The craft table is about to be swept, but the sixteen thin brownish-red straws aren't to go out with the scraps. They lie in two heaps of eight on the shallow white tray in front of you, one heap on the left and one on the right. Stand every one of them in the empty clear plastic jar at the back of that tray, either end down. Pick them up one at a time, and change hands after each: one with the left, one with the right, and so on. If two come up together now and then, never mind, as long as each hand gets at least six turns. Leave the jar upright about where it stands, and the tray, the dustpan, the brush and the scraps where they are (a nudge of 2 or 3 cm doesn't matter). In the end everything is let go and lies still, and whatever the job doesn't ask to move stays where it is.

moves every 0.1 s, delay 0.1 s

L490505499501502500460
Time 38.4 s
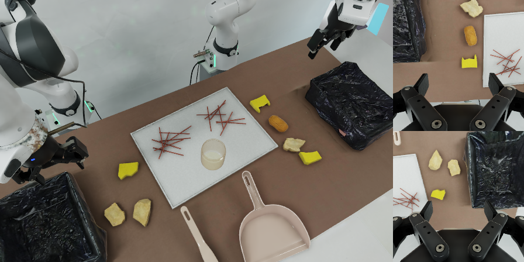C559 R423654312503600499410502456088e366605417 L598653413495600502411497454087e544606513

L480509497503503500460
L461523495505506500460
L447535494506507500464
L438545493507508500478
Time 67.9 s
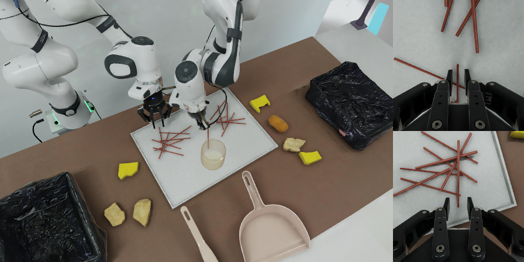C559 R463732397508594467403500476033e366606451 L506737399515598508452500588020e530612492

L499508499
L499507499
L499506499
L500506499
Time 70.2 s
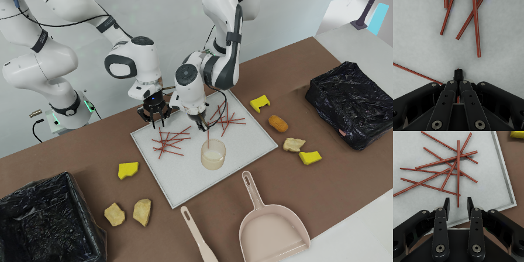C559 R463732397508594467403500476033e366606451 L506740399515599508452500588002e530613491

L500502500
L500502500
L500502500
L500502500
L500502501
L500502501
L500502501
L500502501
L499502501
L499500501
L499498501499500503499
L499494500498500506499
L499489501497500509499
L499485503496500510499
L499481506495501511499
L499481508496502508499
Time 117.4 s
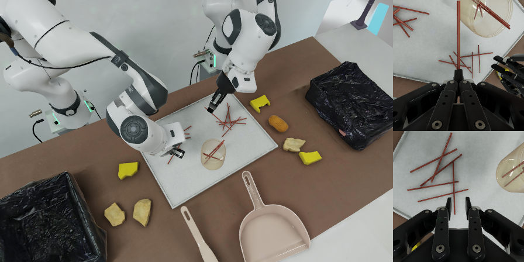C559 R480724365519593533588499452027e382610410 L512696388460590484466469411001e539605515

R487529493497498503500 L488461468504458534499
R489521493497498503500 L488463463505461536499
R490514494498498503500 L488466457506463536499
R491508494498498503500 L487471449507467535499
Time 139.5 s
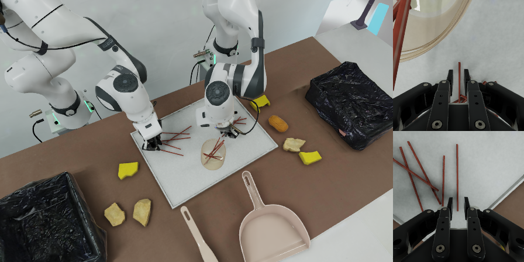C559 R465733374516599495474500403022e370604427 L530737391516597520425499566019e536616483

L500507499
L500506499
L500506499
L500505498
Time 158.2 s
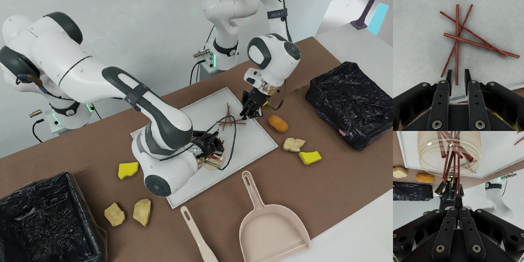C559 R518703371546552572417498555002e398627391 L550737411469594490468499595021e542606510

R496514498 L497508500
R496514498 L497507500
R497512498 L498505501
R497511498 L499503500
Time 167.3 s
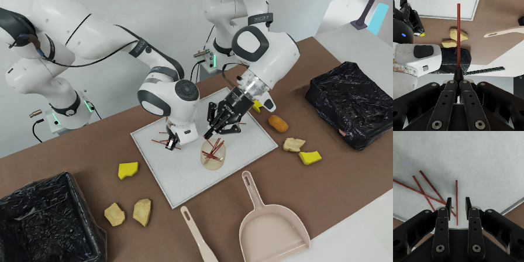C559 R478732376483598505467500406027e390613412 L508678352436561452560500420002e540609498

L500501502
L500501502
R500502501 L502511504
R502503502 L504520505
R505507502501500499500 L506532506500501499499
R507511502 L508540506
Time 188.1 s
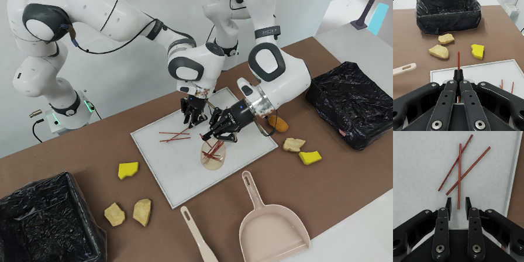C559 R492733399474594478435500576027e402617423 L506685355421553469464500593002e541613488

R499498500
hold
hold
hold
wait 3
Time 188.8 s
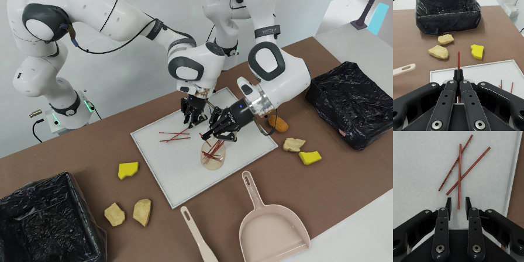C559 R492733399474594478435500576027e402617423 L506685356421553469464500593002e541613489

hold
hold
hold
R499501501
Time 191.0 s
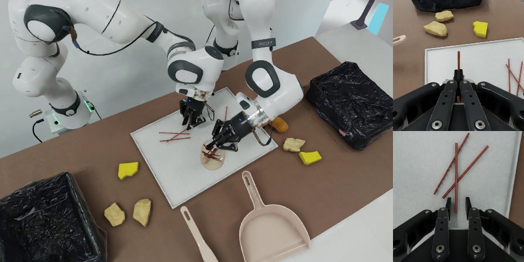C559 R491737399473594478437500578027e403618423 L510707358424557469463500593002e541616484

R503508500 L504510494
R502505500 L503507494
R502502500 L503506493
R502502500 L503504493
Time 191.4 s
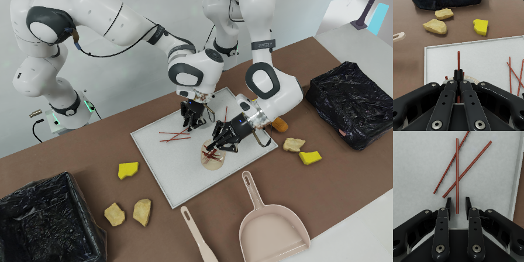C559 R491739399473594479438500578027e404618422 L510709358424558469463500593002e541617483

R502502500 L503504493
R502502500 L502504493
R502502500 L502504493
R502502500 L502504494
R502502500 L501502494
R501502500 L500500494
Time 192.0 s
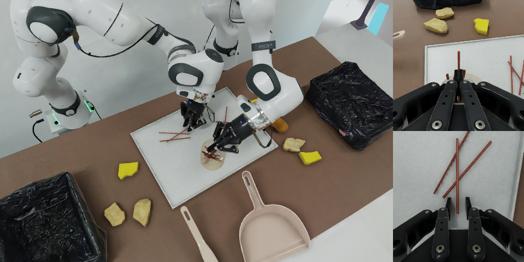C559 R491739399473594479438500578027e404618422 L511710358424557469462500593002e542617482

R501502500 L499498495
R501502500 L499497498
R501502500 L499498500
R501502501 L499498502
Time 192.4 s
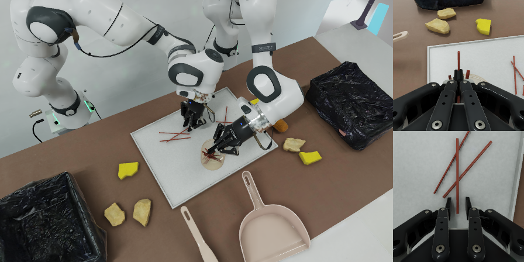C559 R492739399473594479438500578027e404618422 L511710356424557469462501593002e542618481

R501502501 L500499502
R501502501 L500499502
R501502501
R501502501
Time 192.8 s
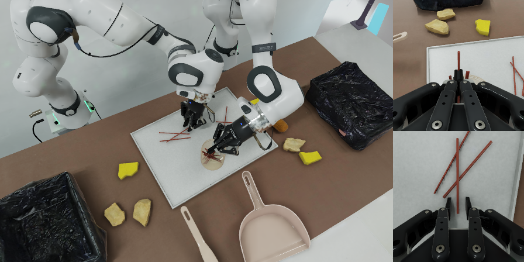C559 R492739399473594479438500578027e404618422 L511710356423556469463500593002e542618481

R501502501
R501502501500500500473 L500500501501500500525
R501502501500500500473 L500500501501500500525
R501502501500500500474 L500500501501500500524
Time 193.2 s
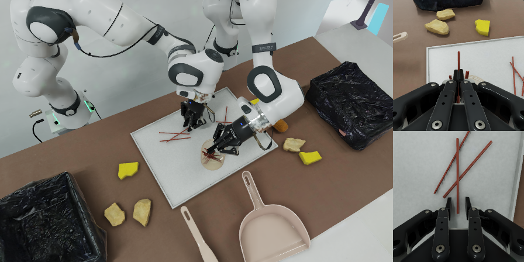C559 R492739399473594479438500578019e404618422 L511710356423556469463500593009e542618481

R499499501500500501490 L501500501501500500512
hold
hold
hold
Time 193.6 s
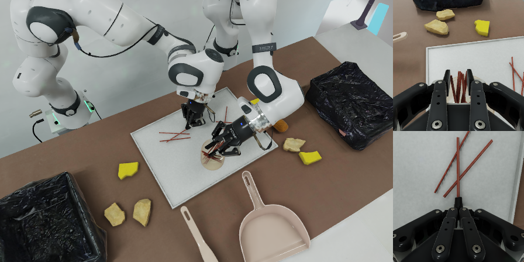C559 R492739399474594479438500578002e404618422 L511710356423556469463500593027e542618481

hold
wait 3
L501495503502499498500
L502489506503498497500
L504484512506496495500
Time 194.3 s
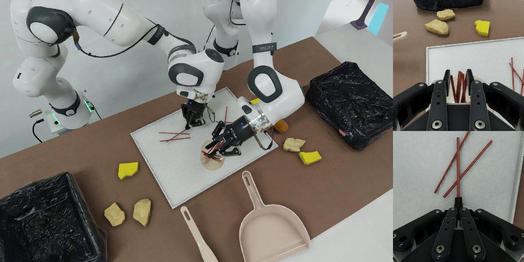C559 R492739399473594479438500579002e404618422 L511710356423556470462498593027e542618481

L505480518507494494500
R501492501501500499498 L506480524508493493500
R501486501 L507483529509491491500
R502473500506500492498 L507488535510490490500
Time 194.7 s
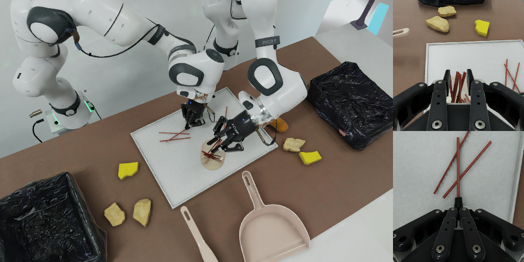C559 R492739399472594479438500579002e404618422 L513705358427562471458492590027e542615485

R503461498511500485498 L508491539511489490500
R503448493516499478498 L509494544511487490500
R499439488518498474498 L511496547512486489500
R496433482519497472498 L512499552512484488500
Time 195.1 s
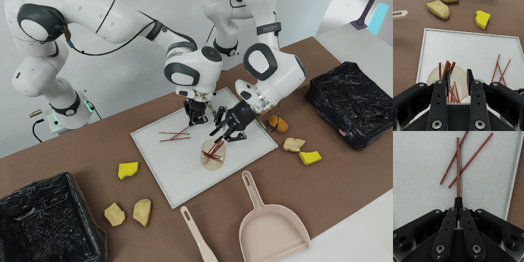C559 R496731399484598491440497580002e399615421 L516702366435571473448485584027e541611494

R496430480518497472498 L513501555513482487500
R501430475516497474498 L514505562514479485500
R506431470515497475498 L515509567515476484500
R512435465515497476498 L516515571514474482500
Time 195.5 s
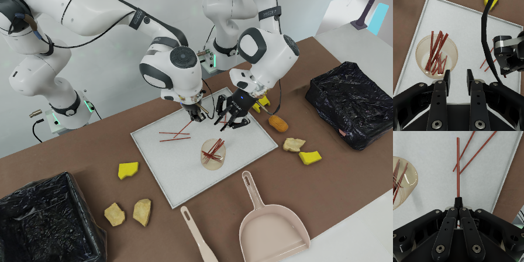C559 R499708392513598515439496579002e384609421 L521703381453585476428479566027e540607509

R517437462515497476498 L517520574513473481500
R524441460516496476498 L519527574511472481500
R528443460516496475498 L521533574509472481500
R534451464516496475498 L521541570506474482500
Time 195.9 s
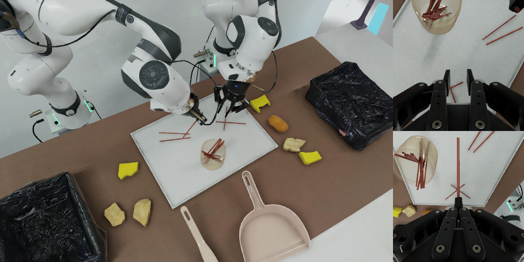C559 R505692382533589531437496578002e381608419 L525709397474595481411484543027e538605521

R538460466516497476498 L521548566504476483500
R541472474514497479498 L518550556502483487500
R542480481512497481498 L516550546500488490500
R537488490508497485498 L513541533499494493500
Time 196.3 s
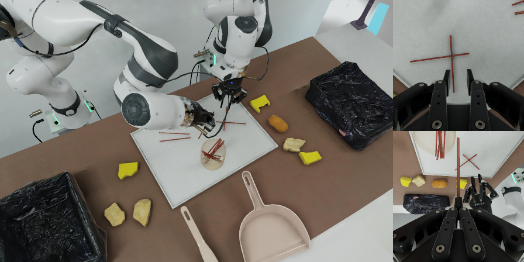C559 R515680375551572547435497576002e385610413 L530723414492598485402495519027e534605529

R531493497505498489498 L510532523498498495500
R520494499502498493498 L507519514498500496500
R510493499500499495498 L504510508498501497500
R504492498499499496498 L503505504498501497500
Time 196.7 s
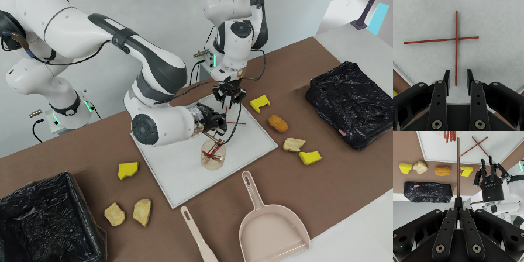C559 R523680374556564552434497575002e391614408 L532732420495599485401498515027e533605530

R501492497498499497498 L502504503498501498500
R500493497498500497498 L502504503498501498500
R499494497498500497498 L502504503498501498500
R499495497499500497498 L502503504
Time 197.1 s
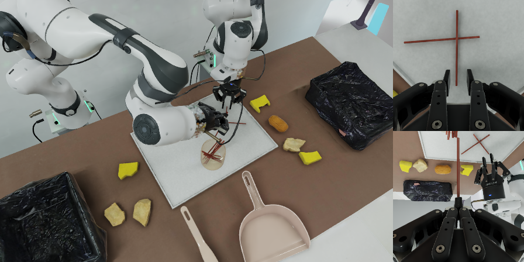C559 R524679374557563553433498575002e391614408 L533732420496599484401498515027e533605530

R498496497 L501502503
R498497498 L501500502
R498498500 L501499501
R498499501 L501498501
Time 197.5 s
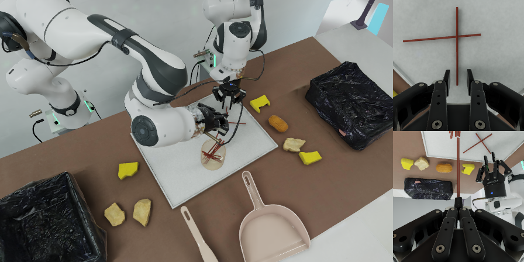C559 R524678373558562552433500574002e391614408 L533734421497599483401500516027e533605530

R498499502 L500498501
R498500502 L500498501
R498501501 L500498501
R498502501 L500498501
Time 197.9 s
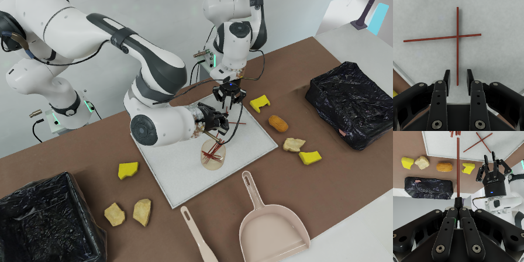C559 R524678373558562552433500574002e391614408 L533734421497599483401500516027e533605530

R498502501 L500498501
R499502501 L500498501
hold
hold
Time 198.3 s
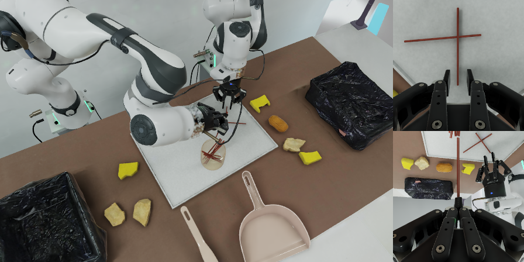C559 R524678373558562552433500575002e391614408 L533733421497598483401500516027e533605530

hold
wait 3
R499509499 L499505500
R497518497 L499509500
R495530496 L499512500
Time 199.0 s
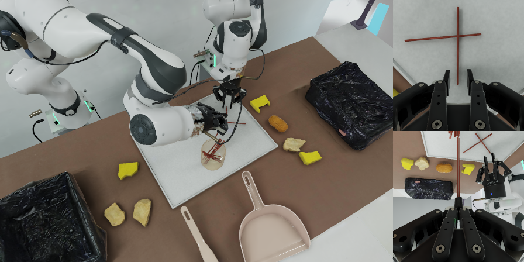C559 R524679373559562552434500575002e390614408 L533733421497598483401500516027e533605530

R494538494 L499515498
R494543493 L499515497
R496546492 L499515495
R497545492 L499514494
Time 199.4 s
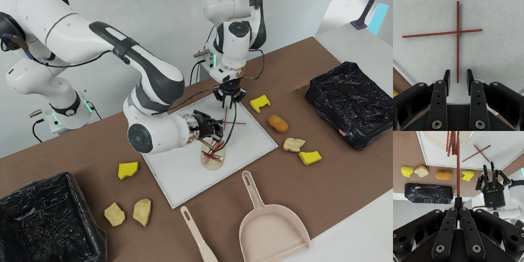C559 R521689372559562552434500575002e391614408 L533735422498598483401500516027e533605530

R499540493 L498513493
R501531494 L498512493
R502525495 L498512493
R503520495 L498511493
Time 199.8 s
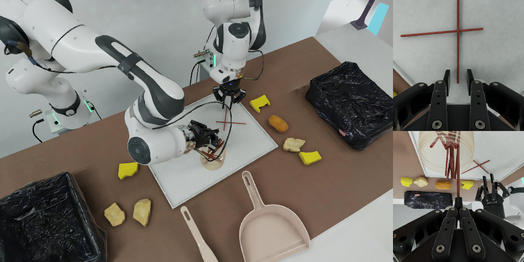C559 R518700371558563552434500575002e392616406 L533736423498598483401501516027e533605530

R503518495 L498511493
R504515495 L498510493
R504514496 L498510493
R504514496 L498510493
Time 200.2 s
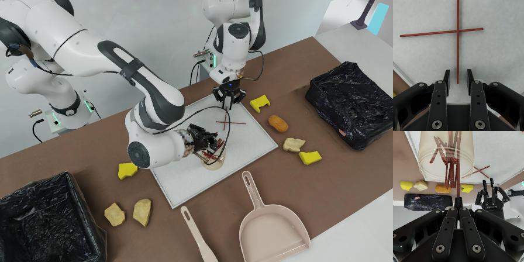C559 R518704370558563551434500575002e393616405 L533737423498598483401501516027e533605529

R504514496 L499511493
R505512496 L499510494
R505511496 L499508495
R505511496 L499505495
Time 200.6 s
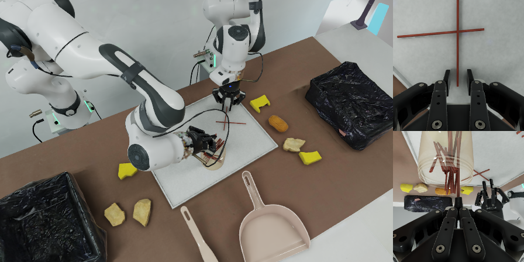C559 R517707370558563551434500575002e394617404 L533739422498598483401500516027e533605527

R505509497 L499503495
R506507497 L499502495
R506506497 L499502495
R506505497 L499502495
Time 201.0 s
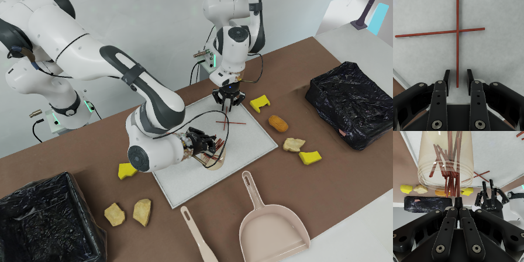C559 R517708370558563551434500575002e394617404 L533740422497598483401500516027e533605526

R506505497 L499502495
R506505497 L499501495
R506504497 L499501496
R506503497 L499501497
R506500497
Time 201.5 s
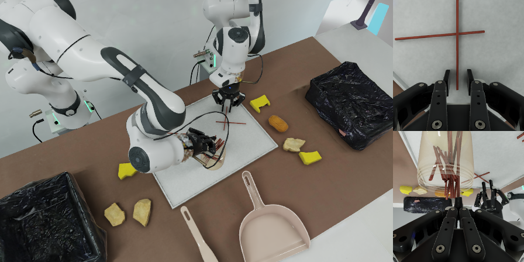C559 R517709370558563552434500575002e394618403 L533740421497598483401500516027e534605525

R505499497
R503498498
hold
hold
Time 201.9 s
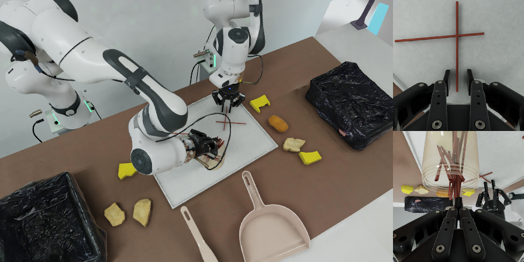C559 R519709369559562552434500575002e395618403 L533740421497598483401500516027e534605524

R498499502
R498500502
R498500502
R498500502
R498500502
R498500501
R498500501
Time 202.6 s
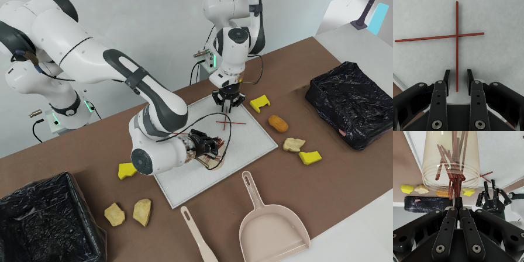C559 R519709369559562552434500575002e396619403 L533740421497598483401500516027e534605524

hold
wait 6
R499500501499500501525 L501501501500500500473
R499500501499500501525 L501501501500500500473
R499500501499500501525 L501500501501499500475
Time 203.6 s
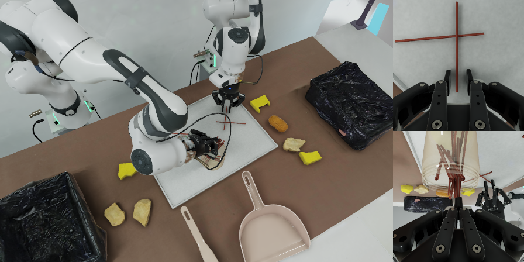C559 R519709369559562552433500575008e396619403 L533740420497598483401500516018e534605524

R499500501499500501512 L501499503501499500490
L501498503
L501498503
L501498503
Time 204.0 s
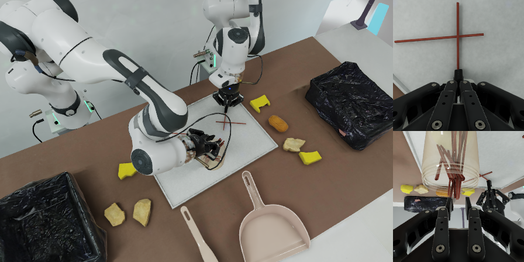C559 R519709369559562552433500575027e396619403 L532740420497598483401500516002e534605524

L501498503
L501498503
L500498502
L500498502
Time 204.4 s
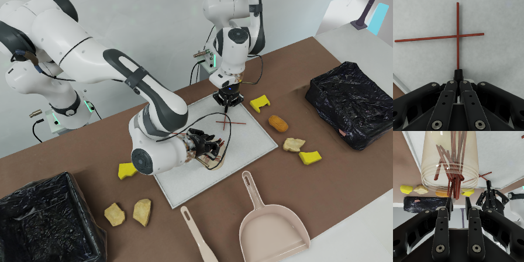C559 R519709369558563552433500574027e395618403 L533740421497599483401500515002e534605524

R495492501499502502500 L500498502
R491484502499503504500 L500498502
R483478505498506507500 L500498502
R477475507497507508500 L500498501
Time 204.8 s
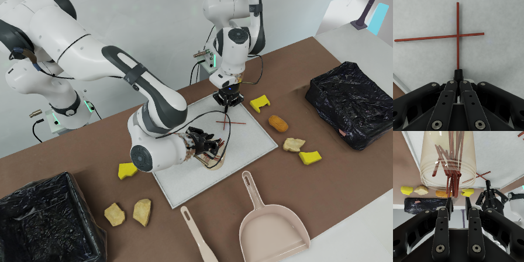C559 R517707369557565551435498576027e394617404 L533740421497599484401499515002e534605524

R471479510496509509500 L500491501
R466484511495510510500 L500484501501500499499
R463492511495511511500 L501472499509500498499
R462497511496511511500 L502460496516500497499
